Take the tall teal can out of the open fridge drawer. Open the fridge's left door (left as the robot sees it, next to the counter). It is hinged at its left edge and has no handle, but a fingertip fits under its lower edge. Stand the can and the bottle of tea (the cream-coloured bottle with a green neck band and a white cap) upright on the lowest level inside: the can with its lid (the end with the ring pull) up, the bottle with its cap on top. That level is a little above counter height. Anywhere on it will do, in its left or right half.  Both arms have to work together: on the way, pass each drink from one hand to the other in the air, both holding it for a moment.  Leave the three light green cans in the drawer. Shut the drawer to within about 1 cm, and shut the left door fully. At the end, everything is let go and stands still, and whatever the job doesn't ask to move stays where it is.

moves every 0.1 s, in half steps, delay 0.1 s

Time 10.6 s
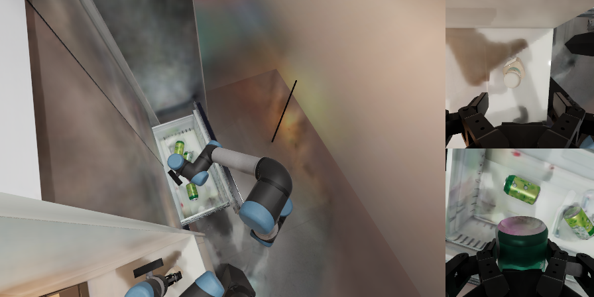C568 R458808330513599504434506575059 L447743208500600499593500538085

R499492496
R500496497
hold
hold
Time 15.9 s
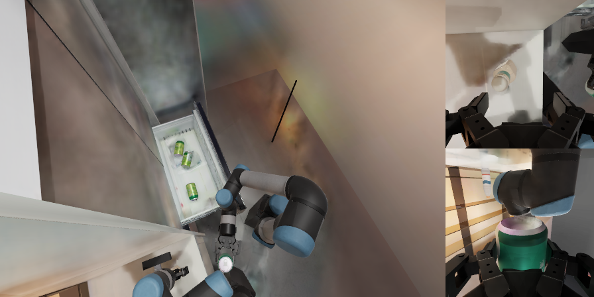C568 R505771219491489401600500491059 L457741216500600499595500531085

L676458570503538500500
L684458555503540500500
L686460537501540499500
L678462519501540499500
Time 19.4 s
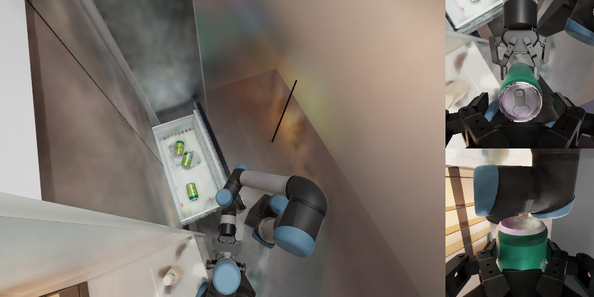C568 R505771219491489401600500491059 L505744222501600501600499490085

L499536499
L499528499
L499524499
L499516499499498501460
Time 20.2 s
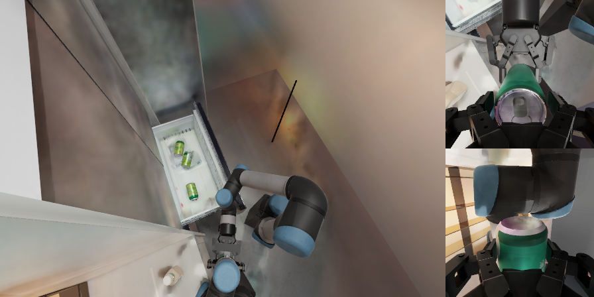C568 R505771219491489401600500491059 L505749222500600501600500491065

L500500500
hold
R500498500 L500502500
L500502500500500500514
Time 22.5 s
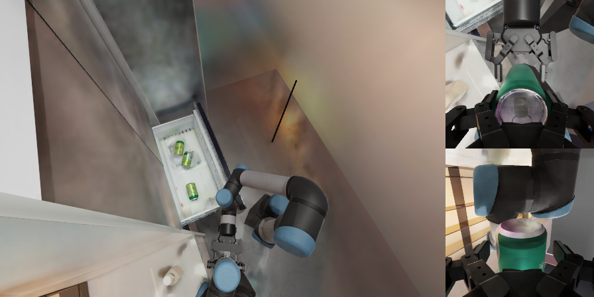C568 R505771219491489401600500491085 L505747222500600500600500491059

L500448500
L500450500
L500458500
L500462500
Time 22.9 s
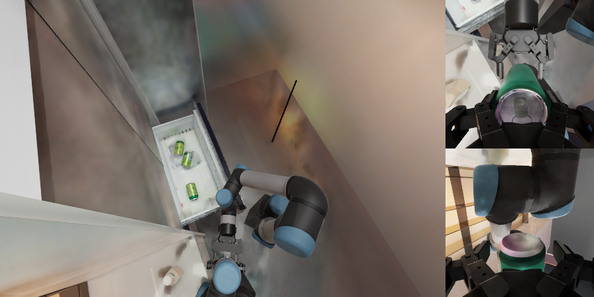C568 R505771219491489401600500491085 L505742222500600500600500491059

L500464500
L500466500
L500468500
L500470500
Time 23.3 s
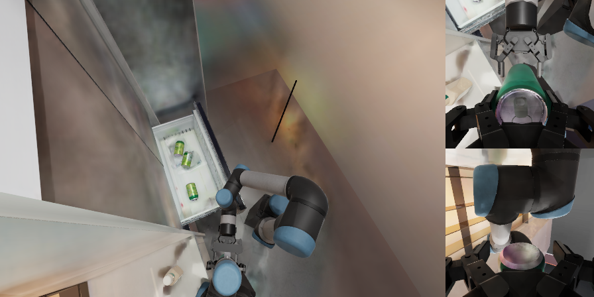C568 R505771219491489401600500491085 L505737222500600500600500491059

L500472500
L500474500
L500476500
L500478500
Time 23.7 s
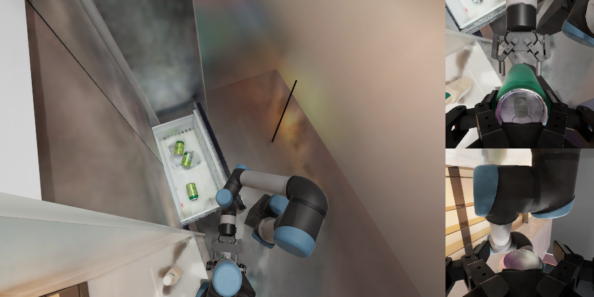C568 R505771219491489401600500491085 L505734222500600500600500491059

L500478500
L500480500
L500482500
L500484500
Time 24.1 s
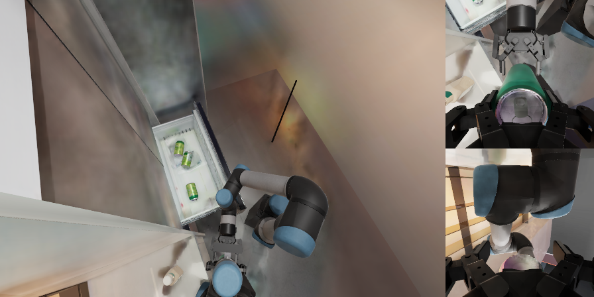C568 R505771219491489401600500491085 L505733222500600500600500491059

L500486500
L500486500
L500486500
L500486500
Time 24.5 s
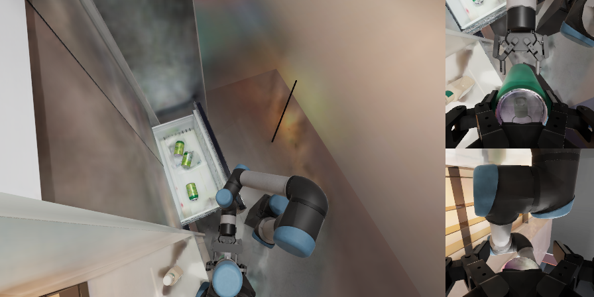C568 R505771219491489401600500491085 L505731223500600500600500491059

L500488500
L500488500
L500488500
L500488500
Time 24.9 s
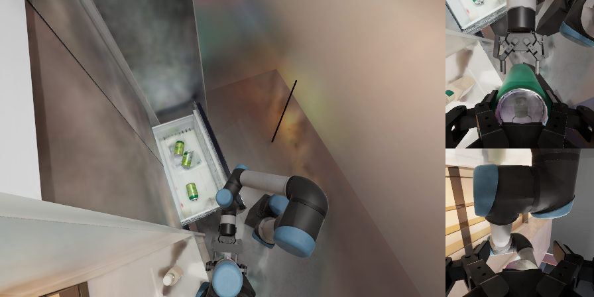C568 R505771219491489401600500491085 L505730223500600500600500491059

L500488500
L500488500
L500488500
L500490500
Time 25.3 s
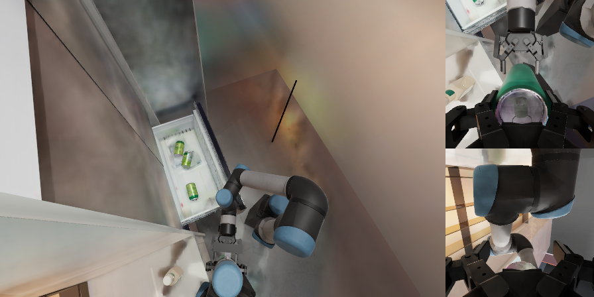C568 R505771219491489401600500491085 L505729223500600500600500491059

L500492500
L500494500
L499494499
L499496499
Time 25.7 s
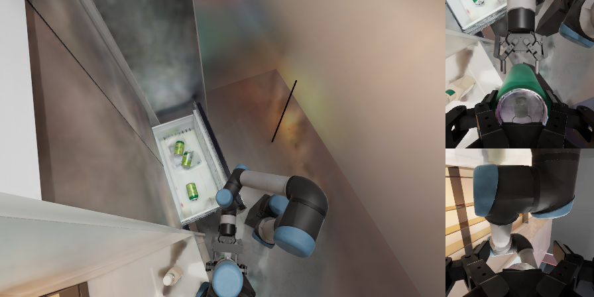C568 R505771219491489401600500491085 L505729223500600500600500491059

hold
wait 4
R489500511
R461498546500504500500
R419496600500508503500
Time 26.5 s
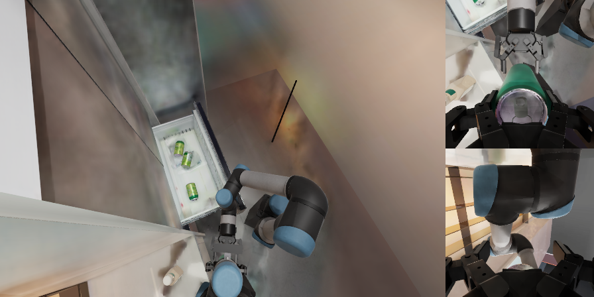C568 R505771220491489401600500491085 L505728223500600500600500491059

R377498673500512503500
R346508756501518504500
R374508721501516504500
R378524787501518504500
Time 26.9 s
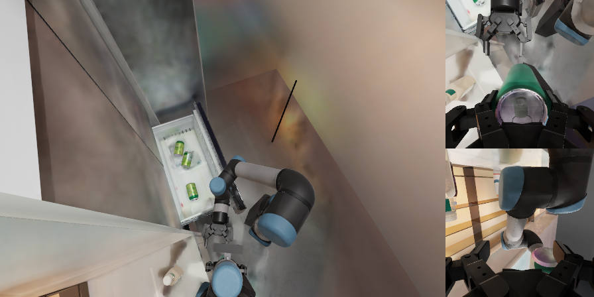C568 R492771237487489402599500486085 L505728222500600500600500491059

R417522721503514503500
R426540795503518503500
R452536731504514501500
R471558811504518501500
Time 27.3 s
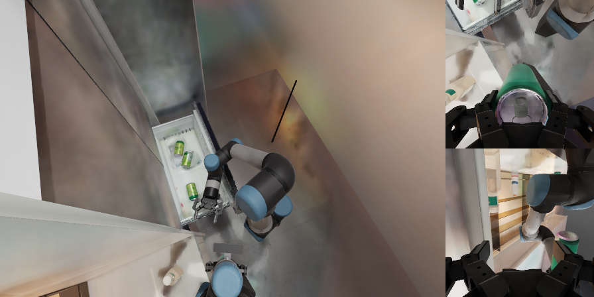C568 R479774271479489403598502479085 L505728222500600500600500491059

R488550743504514501500
R519576819506518500500
R526562747506514500500
R567592811508518497500
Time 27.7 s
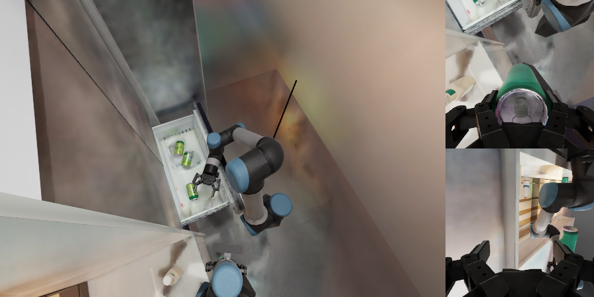C568 R477779300473490404596502473085 L505728222500600500600500491059

R562574739507514499500
R609602788508516497500
R592582717506512497500
R637606751507516496500
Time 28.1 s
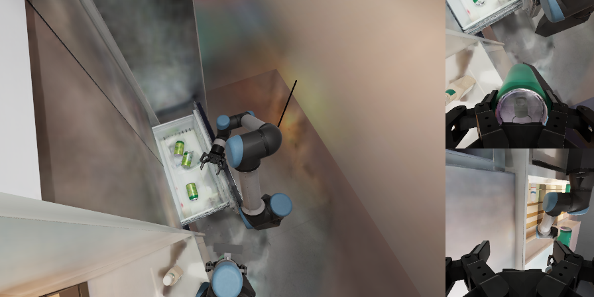C568 R485789332467493406594502467085 L505728222500600500600500491059

R612584689507512496500
R650602707508514494500
R617580652507510496500
R641592659506512494500
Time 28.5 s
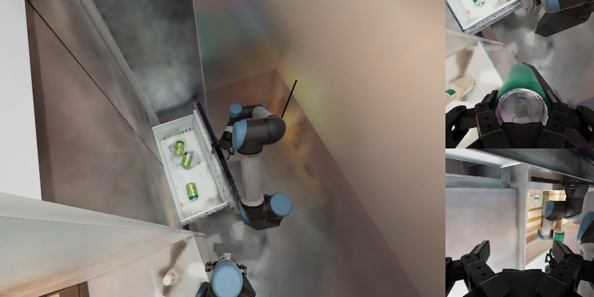C568 R499800358462496408592502462085 L505728222500600500600500491059

R645590643506512494500
R630580619506510494500
R598560586504508496500
R563538553
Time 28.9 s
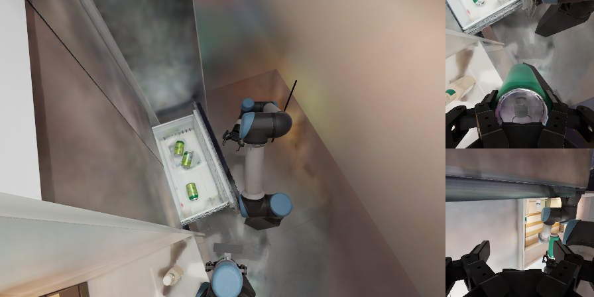C568 R515810375457499410590500457085 L505728222500600500600500491059

R536522529
R517512517
R509506508
R506504506
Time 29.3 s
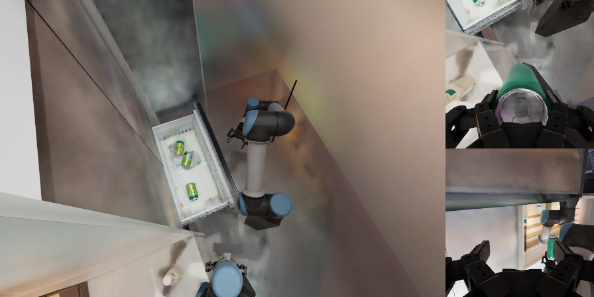C568 R520813380456500410590500456085 L505728222500600500600500491059

R503504503
hold
hold
hold
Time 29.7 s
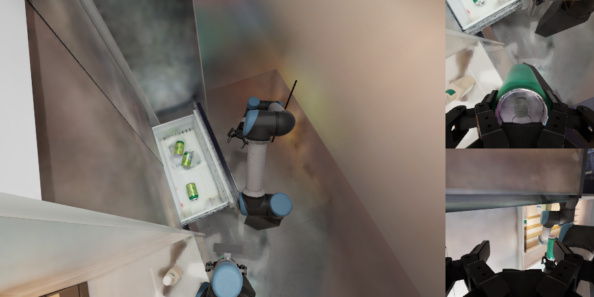C568 R521814380456500410590500456085 L505728222500600500600500491059

hold
hold
R494510497500500500460 L508500500
R487520496500500500460 L514500500
R483530494500500500460 L520500500500502500490
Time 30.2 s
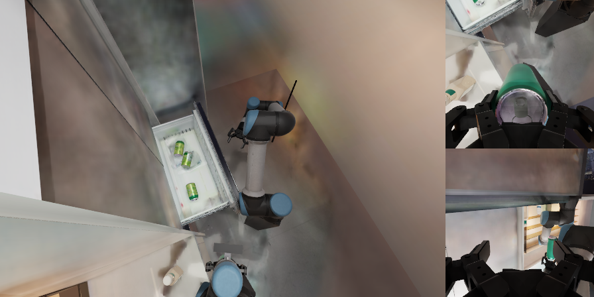C568 R521814380456500410590500456085 L505728223500600500600500491059

R480538492 L523500500
R479540490499500501460 L525500500
R477542489499500501460 L527500498500504500490
R477542489499500501460 L527502498
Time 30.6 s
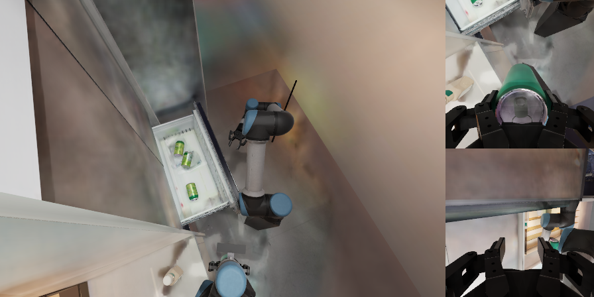C568 R519818380456501410590500456045 L508728223500600501600500491059

R477542489500500500460 L527502498
R477542489500500500463 L525502497
R476544487500500500477 L525502497500504500490
R476544487499500499491 L527502498
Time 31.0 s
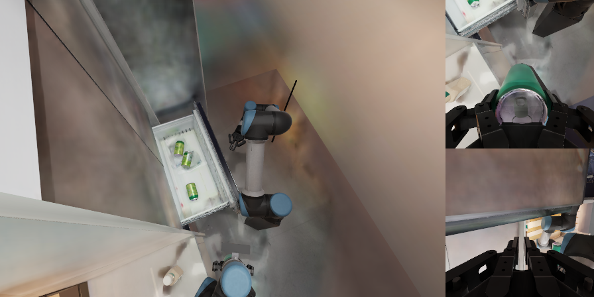C568 R517824379456501410590500456005 L511728223500600501599500489059

R476544487497500500495 L527502498
R474544489 L527502498
R477542489 L524502498
R472538489 L527502498500504500490
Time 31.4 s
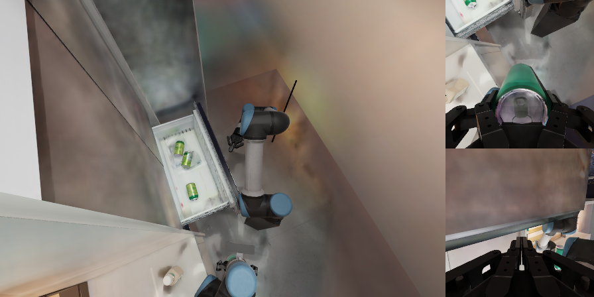C568 R514829378456500410590500456001 L514728223501600501599500488059

R466532486 L528502500
R462528485 L531502500
R457524483 L533502498500504500490
R456522482 L535502498
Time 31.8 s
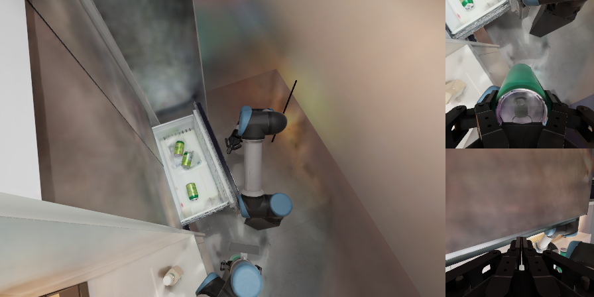C568 R511833376456500410590500456001 L518728223501600501599499487059

R465516485 L527502498
R463512483 L524502498499504501490
R462506482 L521502498
R457504480 L521502498
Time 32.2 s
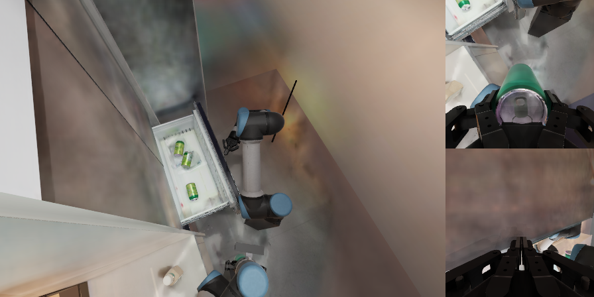C568 R506835374456500410590500456001 L522728223501600501599499486059

R453502479 L523500500
R452502478 L524500498500504500490
R452500478 L525500500
R452500478 L525500500
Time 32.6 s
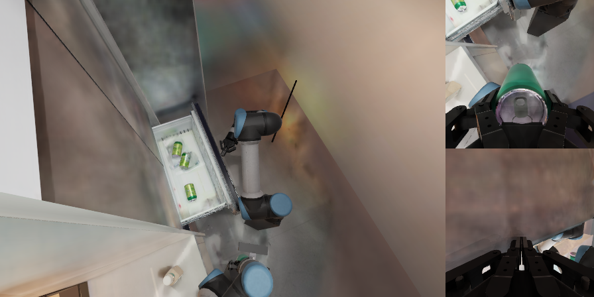C568 R502835373456500410590500456001 L524728222500600500599500485059

R455500481 L523500500
R455498481 L523500500
R453498479 L523500500500502500490
R453498479 L524500501
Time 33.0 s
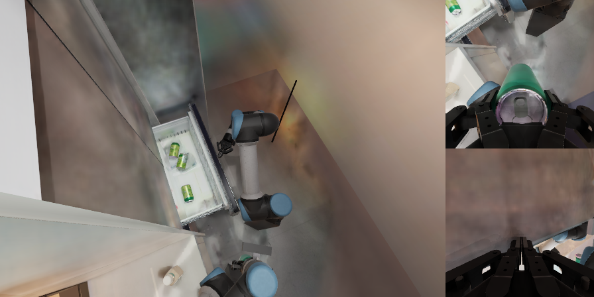C568 R496835370456500410590500456001 L527728222501600501599499484059

R452498478 L524502501500504500490
R452498478 L524502501
R450498479 L524502501
R450498479 L525502500
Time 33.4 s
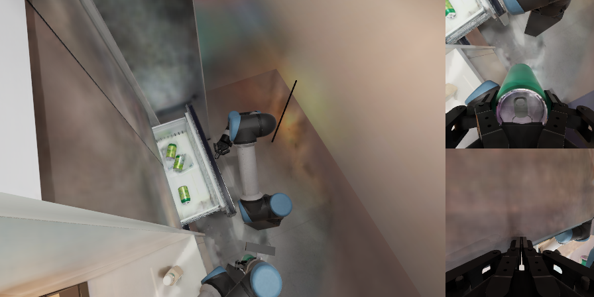C568 R491836368456500410590500456001 L529728222501600501598499483059

R455498481 L524502501499504501490
R455498481 L524502501
R455498481 L524502501
R453498479 L524500501
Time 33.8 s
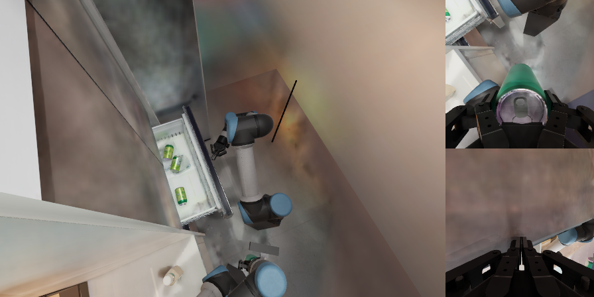C568 R486836366456500410590500456001 L532729222500600500598500481059

R452498481 L525500500
R450498479 L525498500500502500490
R450498479 L525498500
R450498479 L527498501501504499490
